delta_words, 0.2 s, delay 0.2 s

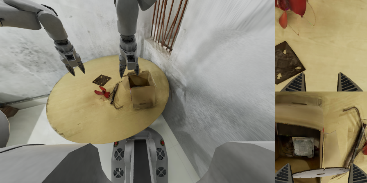R -55 340 434, -6 98 21, -97 -1 -23, 103. L -460 373 502, -26 95 16, -78 -11 -62, 58. Base. Head 0 50. Camera 598, 0 77 64, 100 -1 0

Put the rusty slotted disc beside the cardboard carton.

R left 95 down 15 near 29 tipaway 10 ccw 4 tipleft 3 close 6 L right 0 open 2 B500500500 E500499
